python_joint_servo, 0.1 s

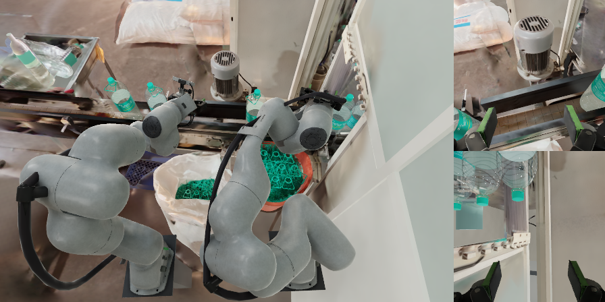R joints -57 -68 55 -157 92 161 136, 475 -391 473, 84 -38 -38, 41 91 -1, 87. L joints -21 -7 2 -152 4 204 0, 572 100 353, 81 -30 -50, -36 -93 -2, 88. Camera -183 -24 1182, 50 -1 -86, -3 -100 -1
right.servo_j([-0.988, -1.187, 0.960, -2.732, 1.597, 2.811, 2.365])
right.gripper.move(0.087)
left.servo_j([-0.362, -0.128, 0.041, -2.649, 0.069, 3.558, 0.000])
left.gripper.move(0.088)

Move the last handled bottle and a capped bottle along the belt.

right.servo_j([-1.098, -1.142, 1.101, -2.663, 1.773, 2.899, 2.291])
left.servo_j([-0.429, -0.106, 0.063, -2.583, 0.176, 3.513, -0.098])
left.gripper.move(0.087)
